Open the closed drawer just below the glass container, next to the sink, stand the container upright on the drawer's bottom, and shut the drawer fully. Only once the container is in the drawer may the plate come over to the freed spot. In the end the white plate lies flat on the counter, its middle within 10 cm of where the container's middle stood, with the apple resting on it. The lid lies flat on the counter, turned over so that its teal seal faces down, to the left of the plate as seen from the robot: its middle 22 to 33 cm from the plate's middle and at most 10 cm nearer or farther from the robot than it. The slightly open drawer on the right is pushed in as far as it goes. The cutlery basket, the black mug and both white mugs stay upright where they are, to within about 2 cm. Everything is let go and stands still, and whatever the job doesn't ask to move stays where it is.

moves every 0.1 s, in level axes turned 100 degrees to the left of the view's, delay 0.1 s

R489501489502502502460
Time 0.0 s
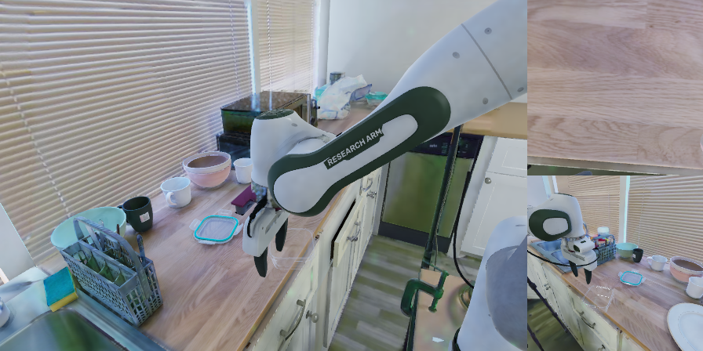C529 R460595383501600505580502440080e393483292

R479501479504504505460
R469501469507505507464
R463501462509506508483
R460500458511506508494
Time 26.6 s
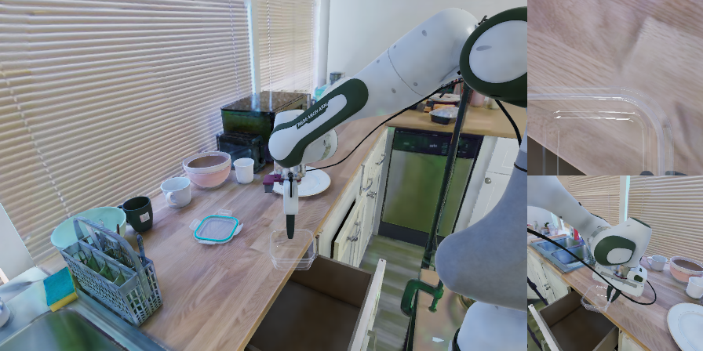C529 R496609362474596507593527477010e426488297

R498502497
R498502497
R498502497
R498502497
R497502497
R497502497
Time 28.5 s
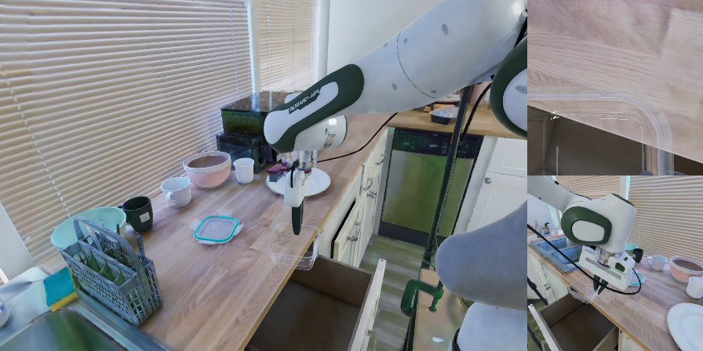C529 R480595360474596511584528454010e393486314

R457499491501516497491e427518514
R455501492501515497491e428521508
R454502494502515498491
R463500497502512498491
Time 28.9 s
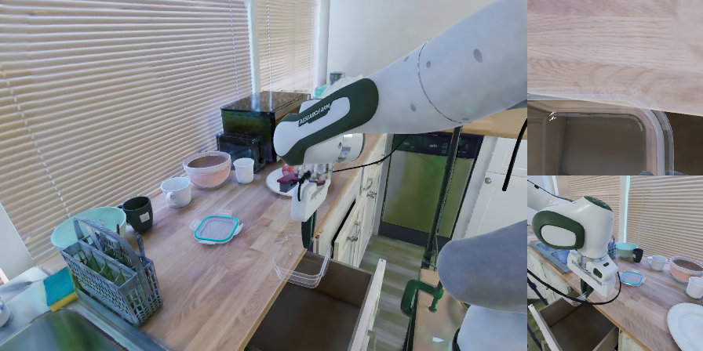C529 R466598357477596514576526441010e375490317

R469500497502508498491
R474500498503505498491
R476500500503503499491
R478500501504503499491
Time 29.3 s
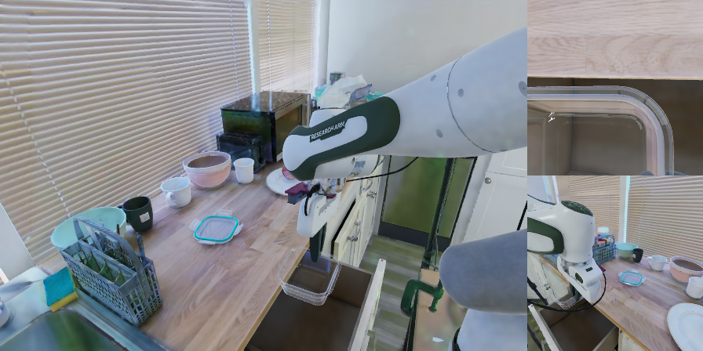C529 R459600355479597513574525438010e366493316

R481498503504502499491
R484497504504502500491
R486496504504502500491
R487496505504502500491
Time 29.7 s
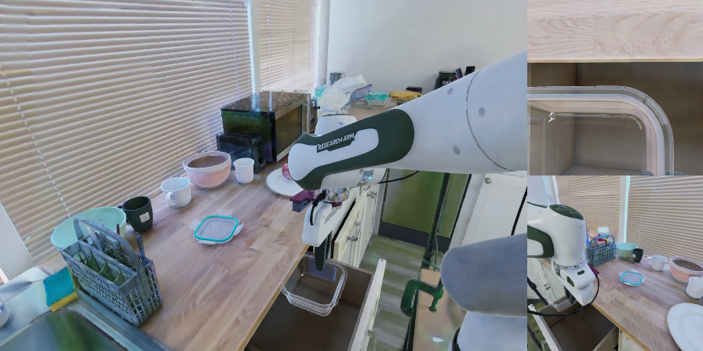C529 R455602354480597513574524438010e361495315

R488497505504502500491
R488497506504502500491
R490495506504502500491
R493494507504502500491
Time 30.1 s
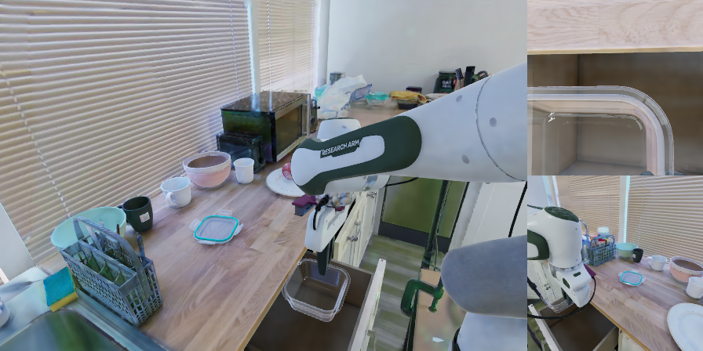C529 R453603353480597513574524437010e358496314

R495493507504502500491
R496493507504502500491
R496493508504502500491
R496493508504502500491
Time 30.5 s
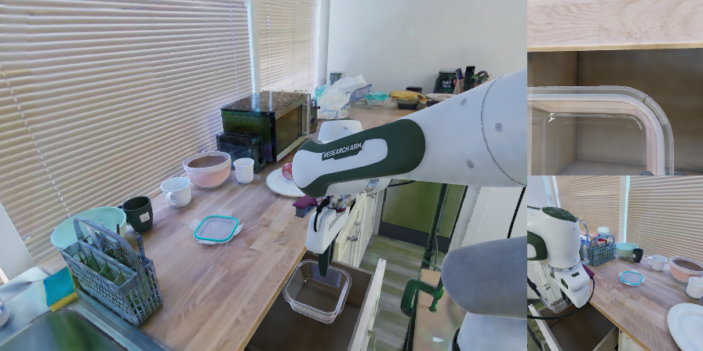C529 R452603353480597513574524437010e357497314

R496493508505502501491
R496493508505502501491
R496493508505502501491
R497493508504501500491
R497493508504501500491
R497493508504501500491
R497493508504501500491
R497493508504501500491
R497493508504501500491
R497494506503501500491
R498496504
R500498502
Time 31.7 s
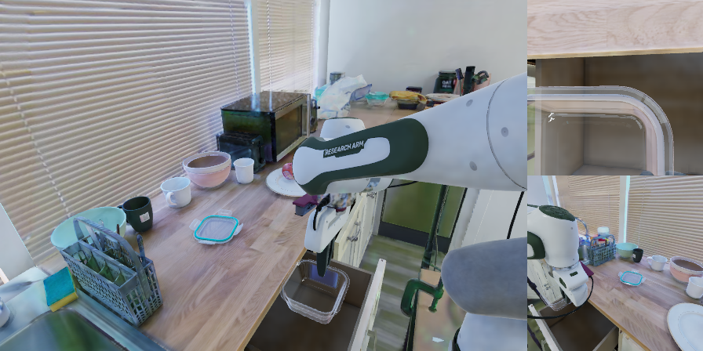C529 R451601355480597516573525436010e355498314

hold
hold
hold
hold
R500516500
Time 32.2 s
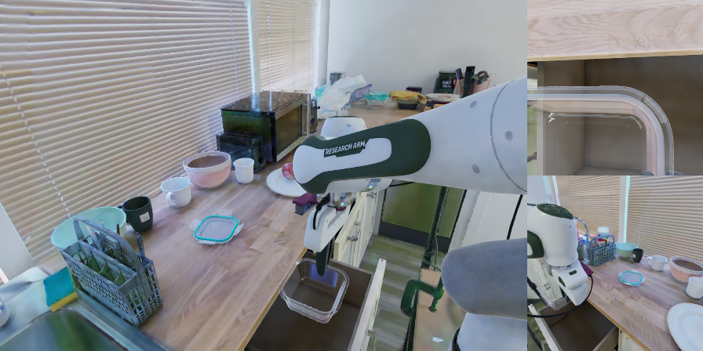C529 R451601355481597516573525436010e355498315

R500531499
R502544499
R504552498
R505554499
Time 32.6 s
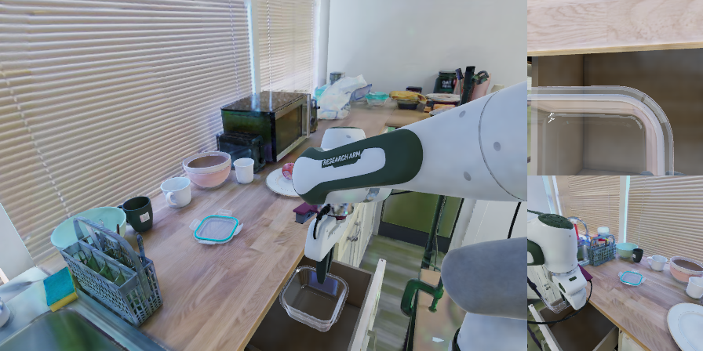C529 R450612355481597516573525436010e359496316

R505553500
R505553502e572471502
R504554503502499502491e583471498
R503553505503499502491
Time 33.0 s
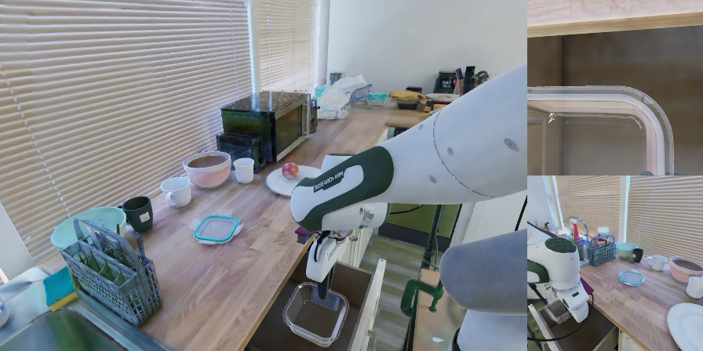C529 R451626353482597514573522435010e374491318

R501554507504499503491
R501554509504499503491
R499552512505498503491
R498550517506499503491
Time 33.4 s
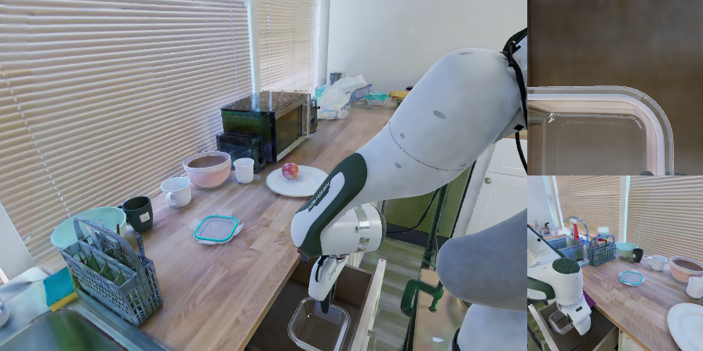C529 R453640348483598508574518435010e396487315

R496546526510500504491e649521434
R492547528511501504491e626532457
R487548525509501505491e600536481
R485537520506500504491
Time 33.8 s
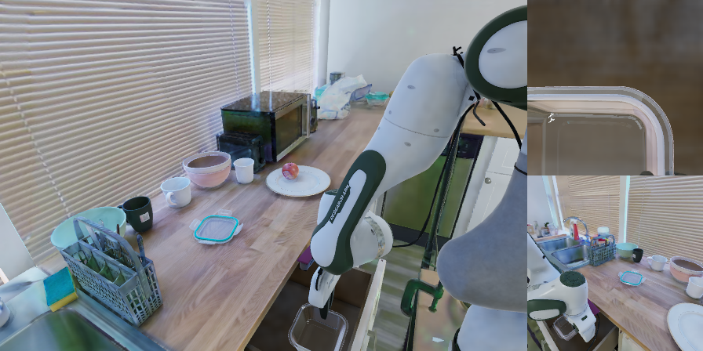C529 R454650350482597514573523436010e426489302

R490528518503500502491
R497520516
R501516514
R501512513
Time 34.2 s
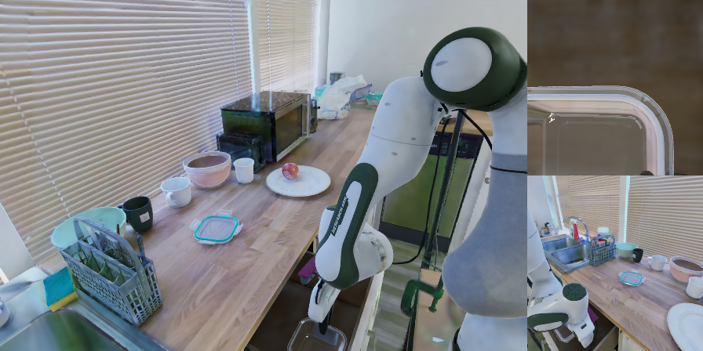C529 R452658352479597516572526435010e439495303

R500511512
R499511511
R499512510
R498514510
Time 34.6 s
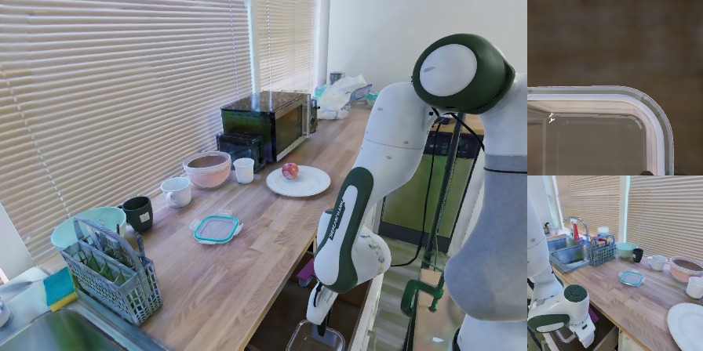C529 R452659352480597515572526435010e442497304

R498514510
R498511511
R498508511
R498506510
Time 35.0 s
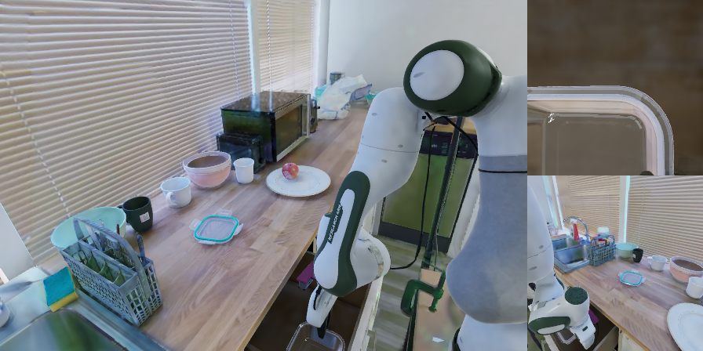C529 R453662352479597516572526435010e444498305

R497505509
R497505509
R497505509
R497505509
R497505509
R497505509
R497505508
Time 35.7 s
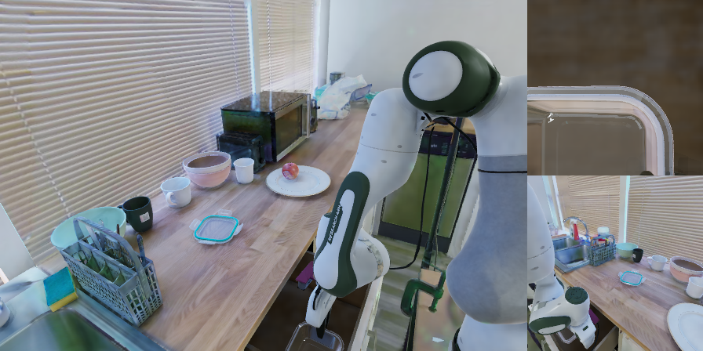C529 R453662353480597516573525436010e444499305

R497505506
R497504504
R498504502
R498503502
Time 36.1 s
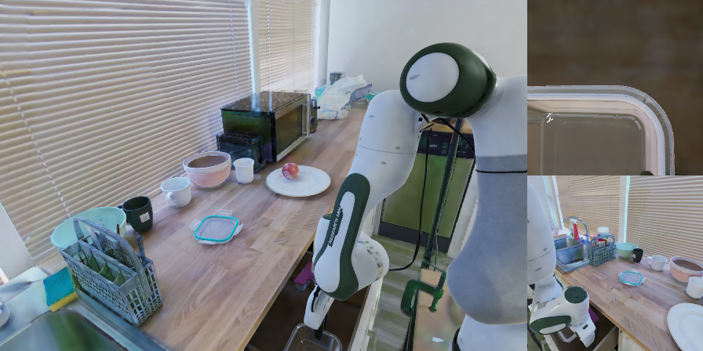C529 R452662354480597516573525437014e445499306

R498503502501500501536
R498503502501500501536
R498503501501500501527
R499502500501500500508
hold
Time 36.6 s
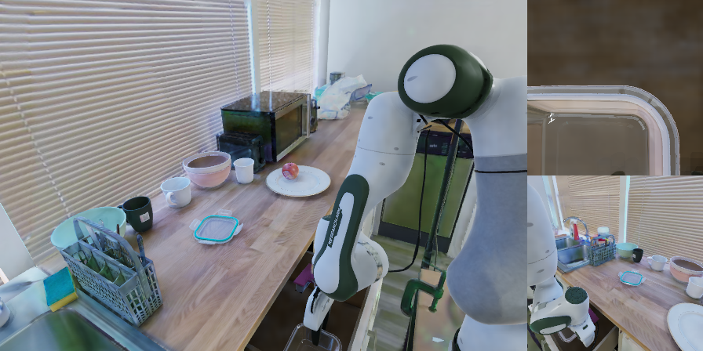C529 R452663355480596517573526436045e446500306

hold
hold
R504483494
R507466490
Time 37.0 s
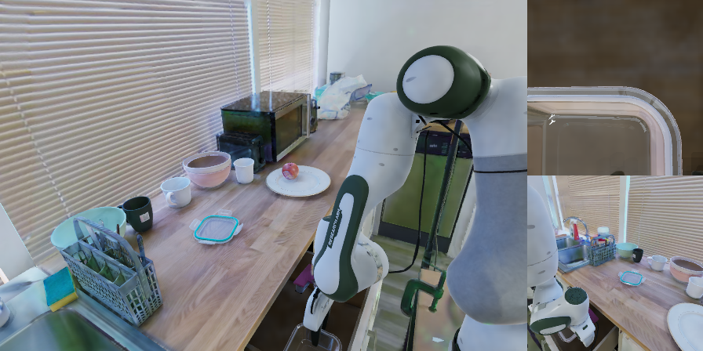C529 R452663355480596518573527437045e445499304

R508447487498499499500
R508434481495499497500
R503425476491498494500
R497421475487497492500e278472581
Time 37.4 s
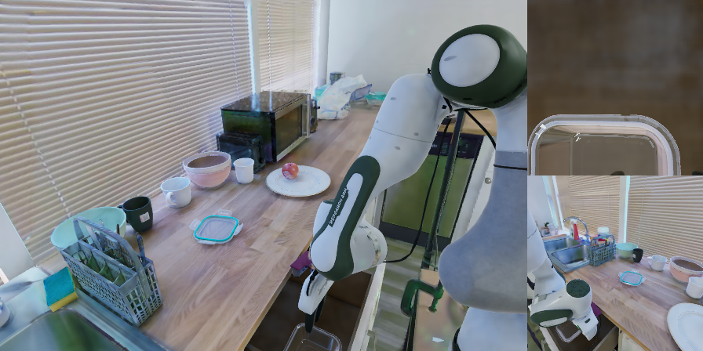C529 R456648358480595523571530436045e432492300

R492416474484497490500e258496585
R493428482487496489500e287509575
R503414488487496484500e287530554
R517425491490496481460e323535538
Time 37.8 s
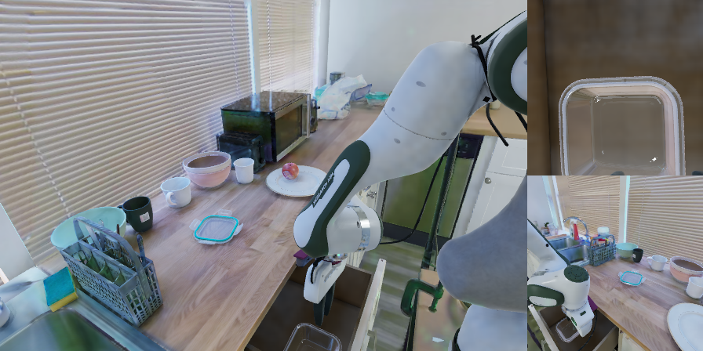C529 R448635353474596512571527434038e395487312

R523420477486496482460
R519418465481497486470
R505427449477497493490
R493438439474498499500
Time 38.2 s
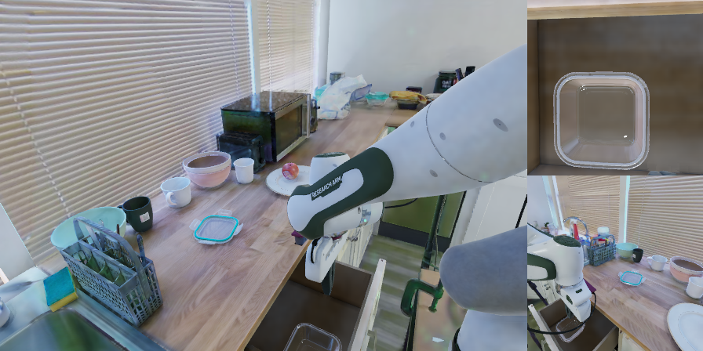C529 R454616346485599497575509435000e366493317

R484460440478499503500
R479477445483500506500
R477490450487501507500e482513502
R481497463492501506500e489508502
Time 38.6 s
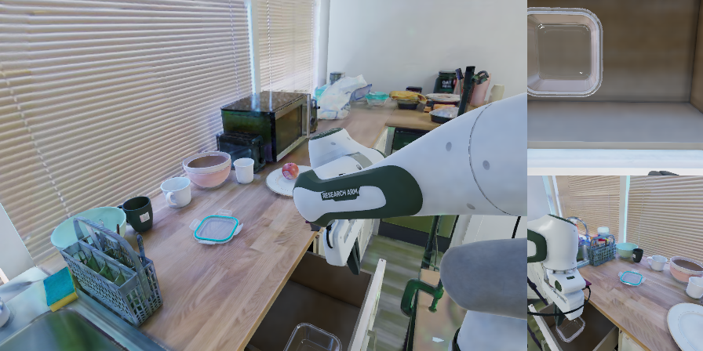C529 R450606328482595475576498435000e353501319

R480501463493501507500
R477502462493500508500
R474503457492500509500
R479502466494499507500
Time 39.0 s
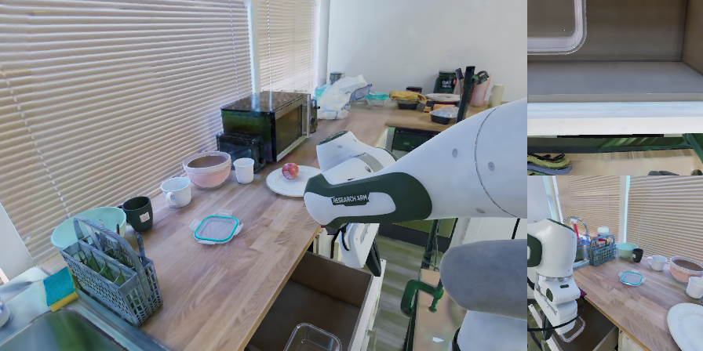C529 R446607319476592469575497434000e352502319

R481511468496499506500
R482520469496499506500
R485521473497499505500
R490531480498498504500
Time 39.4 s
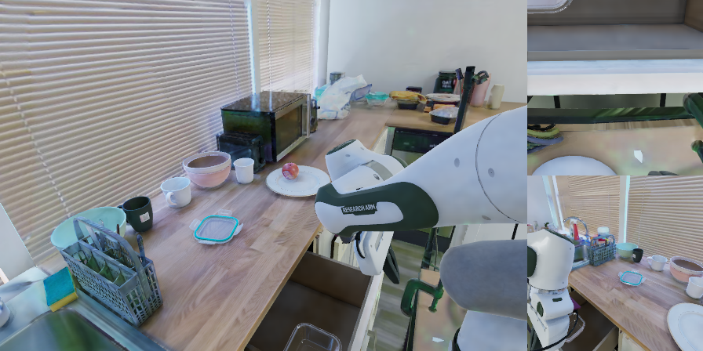C529 R441612310471589464574497433000e353502320

R495540489499498502500
R496534496500498502500
R495540501502499503500
R496544504503501503500
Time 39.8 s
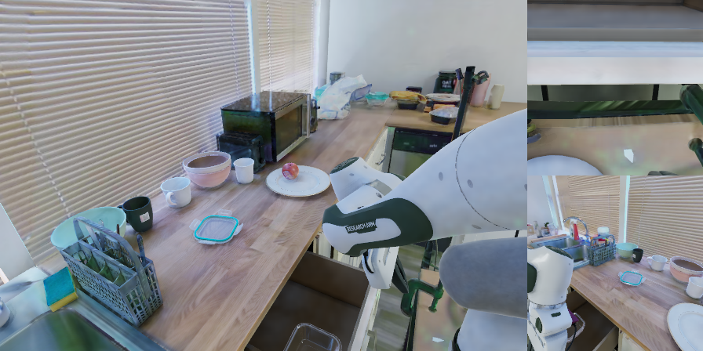C529 R441619306473588461577495436000e357499322

R496537505503502503500
R501531514505503502500
R507525523506503501500
R515517532507502499500
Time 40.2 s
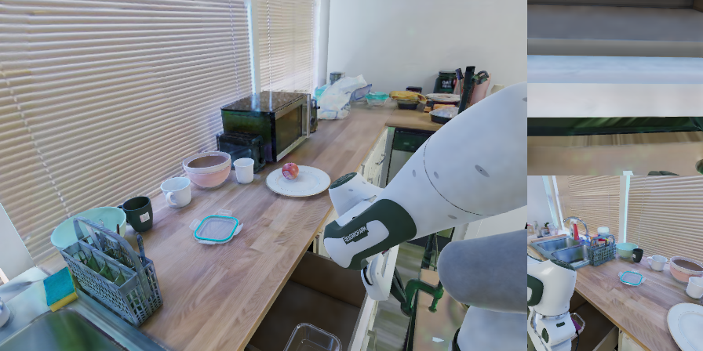C529 R443629307474588461577495436000e368495324

R519511538508502498500
R524507543510502497500
R527505545511502495500
R527505544512502495500
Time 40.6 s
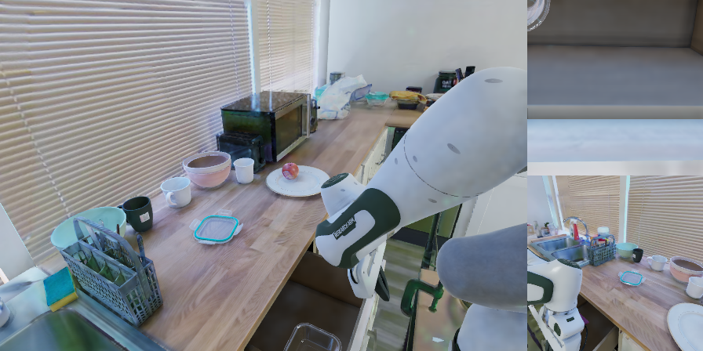C529 R448630314476591466577496436000e374492324

R532505551513501493500
R534504553514501492500
R534503553514502493500
R534503554515502493500
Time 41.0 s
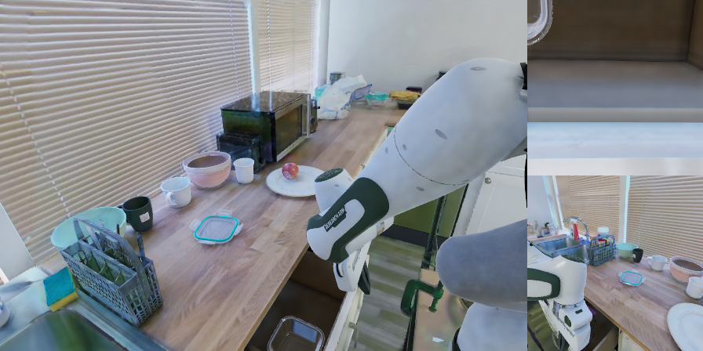C529 R457631324485595474577495436000e380491324

R534502554515502493500
R534502553515501493500
R534501554514501493500
R533501552513501494500
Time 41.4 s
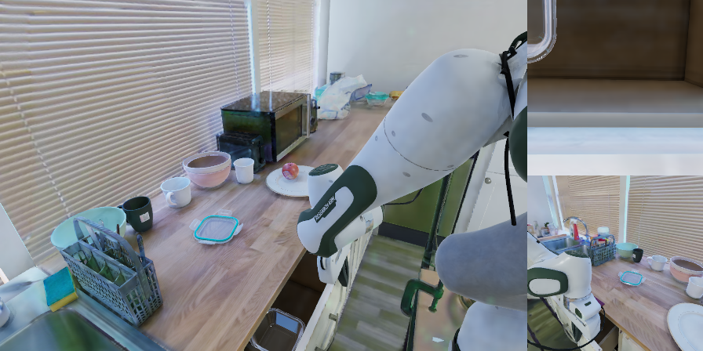C529 R467631335493598484577495436000e387489323

R525500544511502496500
R522500540510501497500
R519500535509501498500e530495490
R517500532507500498500e528496491
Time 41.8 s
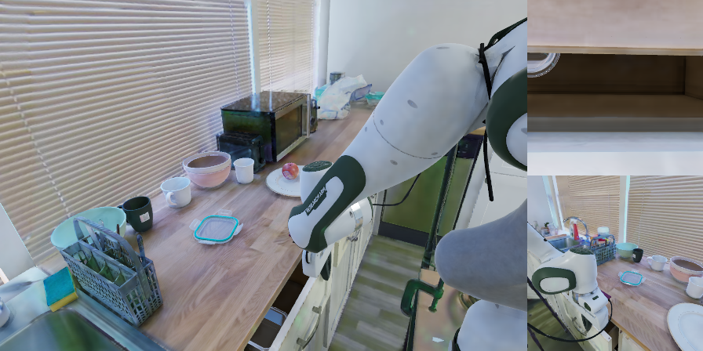C529 R474632344498600491576496435000e394488322

R512500526506500499500
R511499524505500499500
R509499521505500499500
R509499520504500499500
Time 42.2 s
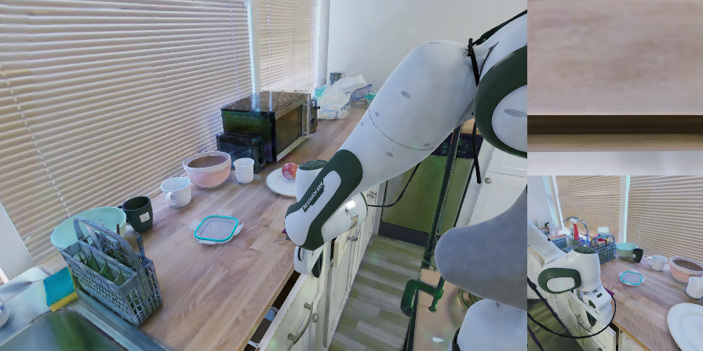C529 R477632348499600495575497434000e399487320

R509499519504500499500
R509499519503500499500
R509498519503500499500
R509498518503499499500
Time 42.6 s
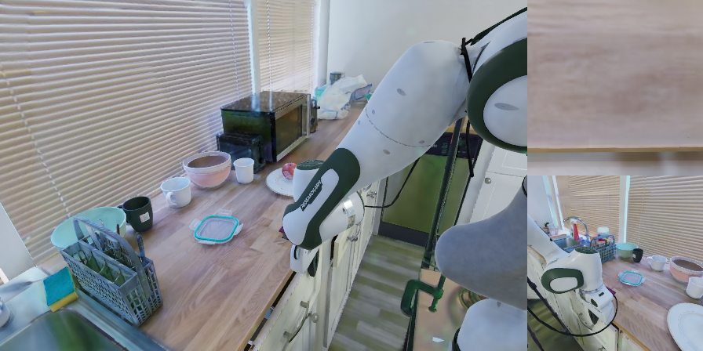C529 R479632351500600496575497434000e401487320

R507497516503499499500
R505497514
R504497512
R503498511
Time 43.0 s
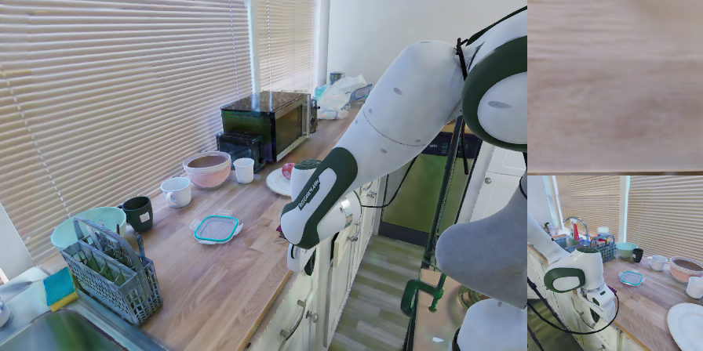C529 R480632352501600497576497435000e403487320

R503498510
R503498510
R503498510
R503498510
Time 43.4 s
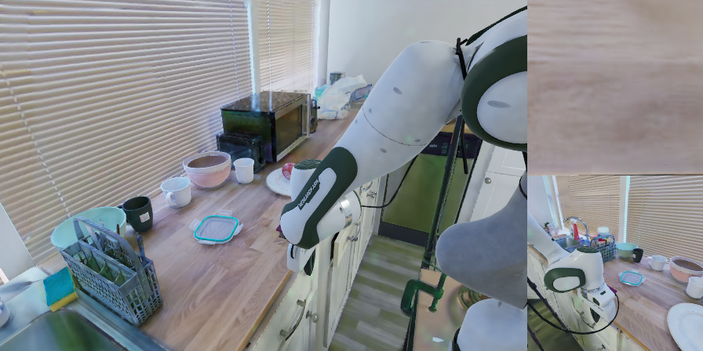C529 R480632353501600497576498435000e403487320

R503498510
R503497509
R502496494503500499500
R502495480504500498500
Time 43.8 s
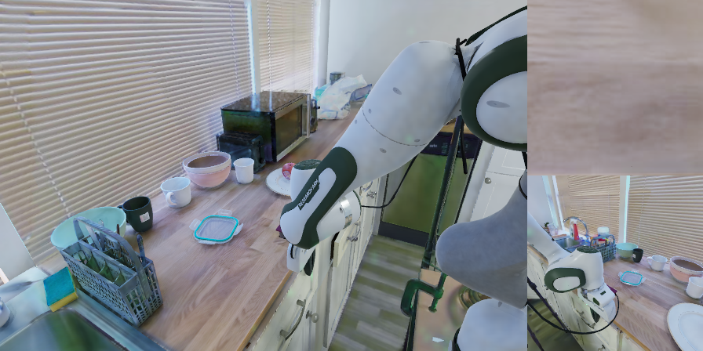C529 R480632352501600497575497434000e403487319

R501496467505499497500
R504501459506498497500
R509504458506498497500
R513505460506499497500
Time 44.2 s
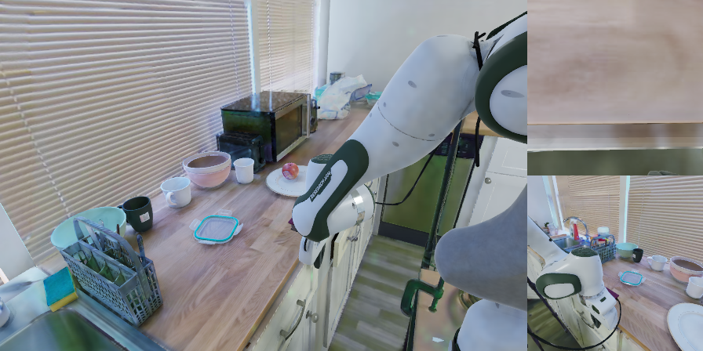C529 R484630342505600501575497434000e402486315

R519505463506499497500
R523505466507499497500
R526506468507498497500
R528506467507498497500
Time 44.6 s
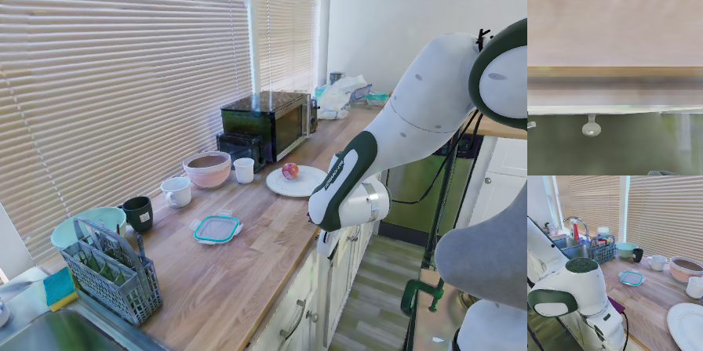C529 R492630330510599506574496433000e408485309

R530507467507498497500
R531506468507498497500
R534505470507497497500
R535505470507497497500
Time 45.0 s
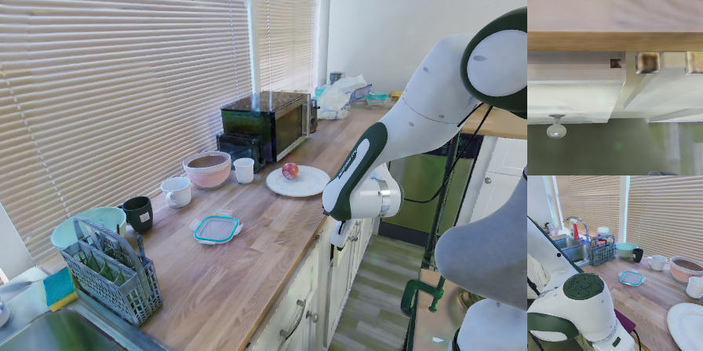C529 R500632319514599510574496433000e416485300

R535505471507497497500
R536505470508498496500
R536505470508498496500
R536505470507497496500e525512461
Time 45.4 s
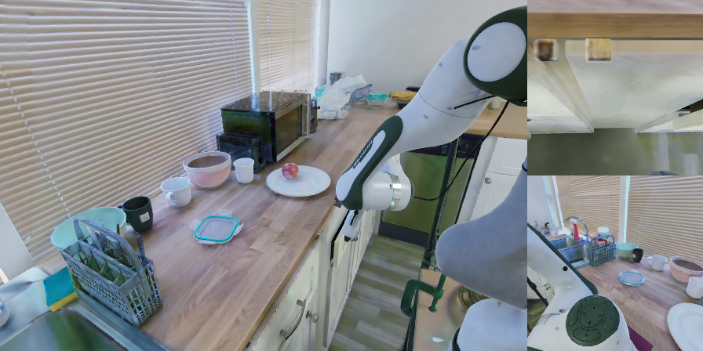C529 R510632308518597515574497433000e424487289

R537505470507497496500e524514462
R537504470507497496500
R535504474507497496500
R527503482506498497500
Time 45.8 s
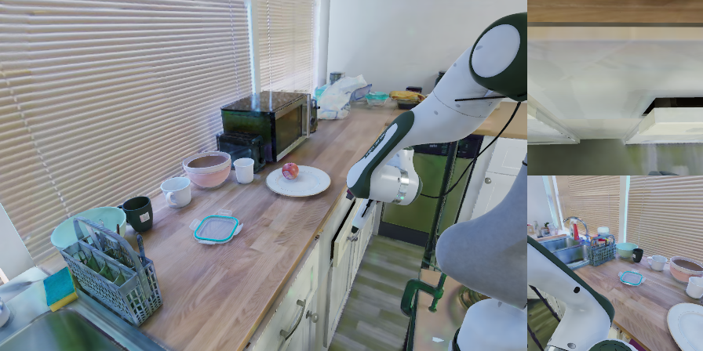C529 R520633298521596520574498433000e429490279

R523503485505498497500
R520502487504497498500
R518501488503497498500
R516500489503497498500
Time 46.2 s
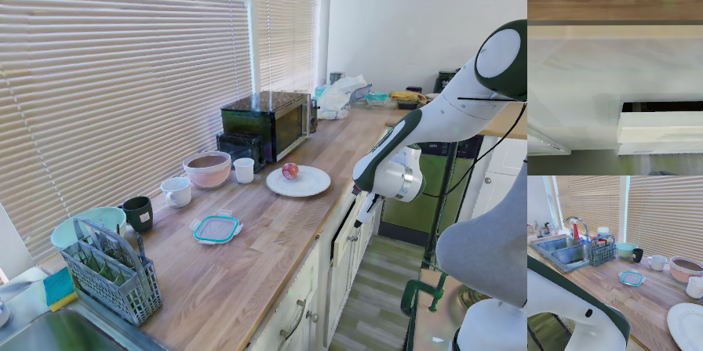C529 R526634292524594523574498433000e432493273

R513500490503497499500
R511501492502497499500
R509501493502497499500
R508501494502497500500
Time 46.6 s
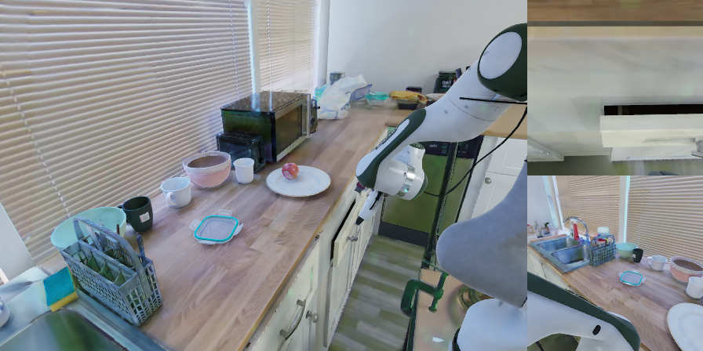C529 R529634289526593525574498433000e434495269

R507500494502497500500
R507500494502497500500
R504500496501497500500
R502500498501497500500
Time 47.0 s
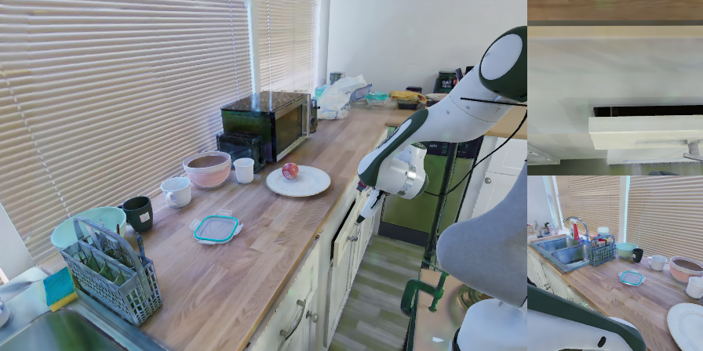C529 R531635288527593526573498432000e435496267

R501499499501496501500
R500499500501496501500
R500498500501497501500
R499499500501497501500
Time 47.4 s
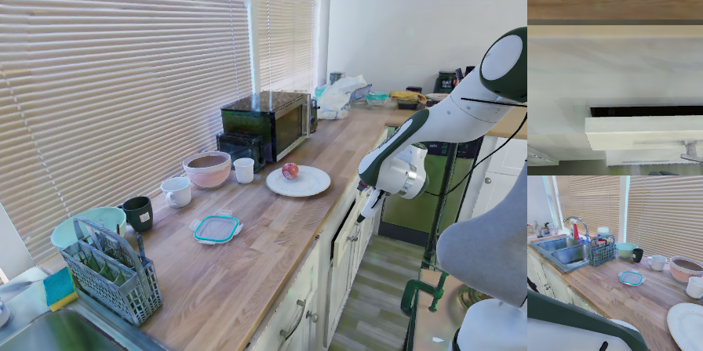C529 R532635287527593526574498432000e435497267

R499499500501497501500
R499499501501497501500
R499499501501497501500
R499499501501497501500
R499498501501497501500
R499498501501497501500
R499498501500497501500
R499498501
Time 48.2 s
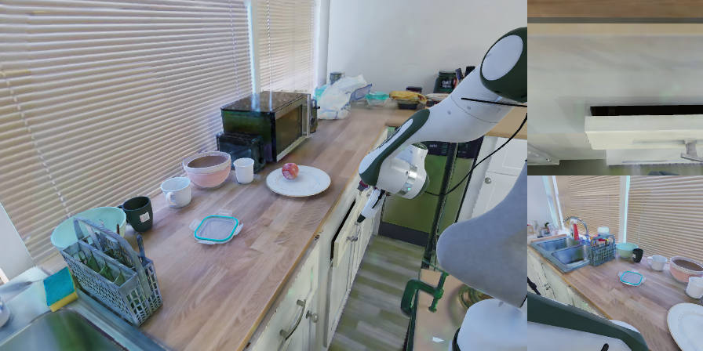C529 R532635287526593526574498433000e435497267

R499498502
R499498502
R499498502
R499498502
R499498502
R500498501
hold
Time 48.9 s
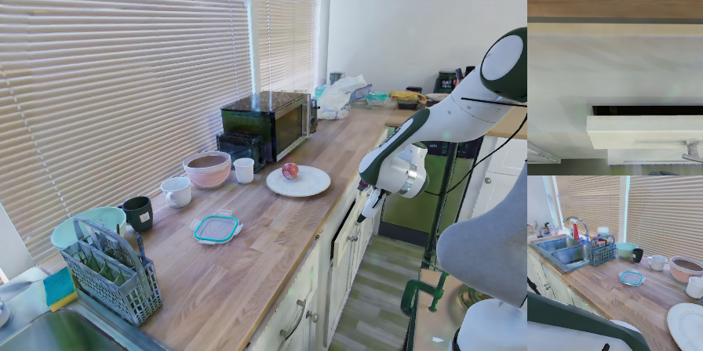C529 R532635287525593527575499434000e435497267

hold
R500514501
R500529502
R502544503
